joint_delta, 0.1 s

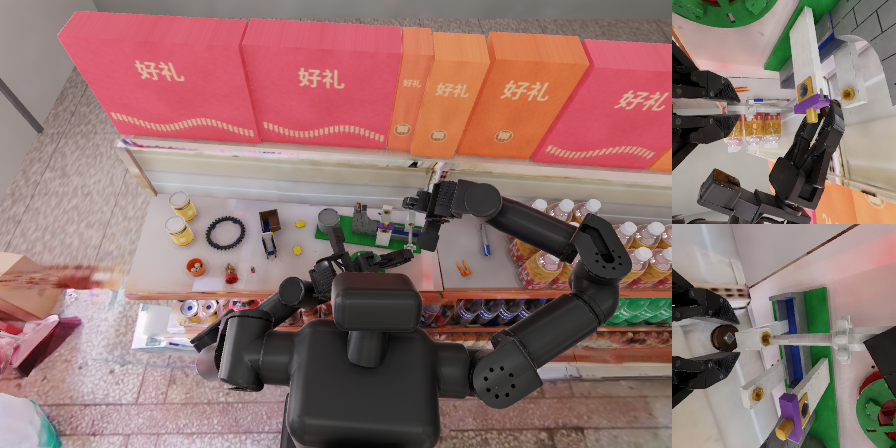R joints -118 -55 114 -113 24 -15 54, 523 -149 105, 52 17 -84, 8 96 25, 36. L joints -10 31 -41 -134 116 11 36, 350 -126 104, 42 -88 -22, -3 -25 97, 16. Camera -167 46 1088, 53 3 -85, 8 -100 1

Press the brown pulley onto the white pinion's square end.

R500501501500500501500489 L497500500505502502498484
